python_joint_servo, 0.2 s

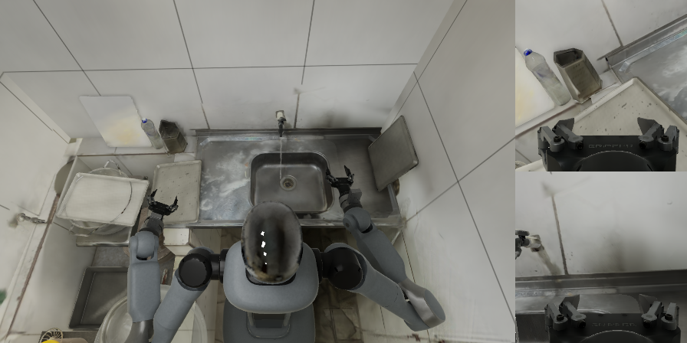R joints -101 36 45 134 61 -16 24, 479 -314 165, 97 7 -25, 6 -100 -7, 80. L joints 128 -62 -89 -134 -26 23 25, 363 450 147, 91 0 -41, -19 -89 -42, 87. Camera -172 15 1266, 50 2 -87, 0 -100 -2
right.servo_j([-1.766, 0.620, 0.779, 2.347, 1.067, -0.275, 0.418])
right.gripper.move(0.080)
left.servo_j([2.239, -1.077, -1.547, -2.347, -0.451, 0.405, 0.431])
left.gripper.move(0.087)

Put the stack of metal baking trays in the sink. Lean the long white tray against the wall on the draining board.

right.servo_j([-1.950, 0.699, 0.967, 2.338, 1.060, -0.240, 0.315])
right.gripper.move(0.070)
left.servo_j([2.329, -1.111, -1.564, -2.330, -0.332, 0.320, 0.396])
left.gripper.move(0.078)
